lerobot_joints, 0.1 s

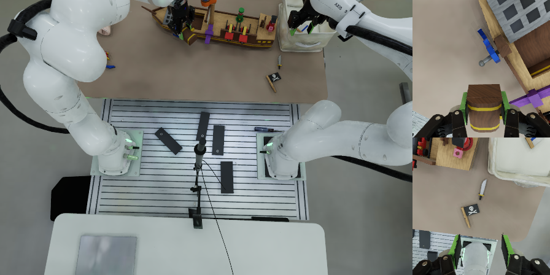R joints 50 -38 -35 -131 -21 96 16, 387 -380 253, 0 0 -100, 18 -98 0, 62. L joints -48 9 18 -113 -14 119 -71, 476 80 110, -10 -10 -99, 74 -68 0, 47. Camera -240 -26 1003, 25 0 -97, 3 -100 1
{"right_j1.pos": 49.7, "right_j2.pos": -37.6, "right_j3.pos": -34.8, "right_j4.pos": -130.6, "right_j5.pos": -20.9, "right_j6.pos": 96.0, "right_j7.pos": 15.8, "right_grip.pos": 72, "left_j1.pos": -48.5, "left_j2.pos": 9.1, "left_j3.pos": 18.3, "left_j4.pos": -112.6, "left_j5.pos": -13.8, "left_j6.pos": 118.8, "left_j7.pos": -70.9, "left_grip.pos": 54}

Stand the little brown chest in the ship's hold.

{"right_j1.pos": 49.7, "right_j2.pos": -37.6, "right_j3.pos": -34.8, "right_j4.pos": -130.6, "right_j5.pos": -20.9, "right_j6.pos": 96.0, "right_j7.pos": 15.8, "right_grip.pos": 72, "left_j1.pos": -47.9, "left_j2.pos": 13.0, "left_j3.pos": 19.8, "left_j4.pos": -107.8, "left_j5.pos": -16.9, "left_j6.pos": 119.7, "left_j7.pos": -80.7, "left_grip.pos": 8}
